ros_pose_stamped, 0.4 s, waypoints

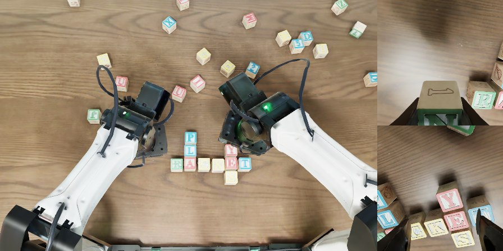R 273 -76 100, 11 9 -99, -33 -94 -13, 55. L 255 135 92, 13 -5 -99, 12 -99 7, 29. Camera 35 63 900, 32 -3 -95, -1 -100 3
right_pose: {position: {x: 0.2726, y: -0.0758, z: 0.1005}, orientation: {x: -0.983, y: 0.171, z: -0.047, w: 0.056}}
right_gripper: {position: 0.0547}
left_pose: {position: {x: 0.2553, y: 0.1348, z: 0.0919}, orientation: {x: 0.996, y: 0.062, z: 0.061, w: 0.030}}
left_gripper: {position: 0.0289}

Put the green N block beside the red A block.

right_pose: {position: {x: 0.3511, y: -0.1181, z: 0.0870}, orientation: {x: -0.927, y: 0.369, z: -0.043, w: 0.043}}
right_gripper: {position: 0.0558}
left_pose: {position: {x: 0.1943, y: 0.0327, z: 0.0849}, orientation: {x: 0.997, y: 0.001, z: 0.053, w: 0.059}}
left_gripper: {position: 0.0136}
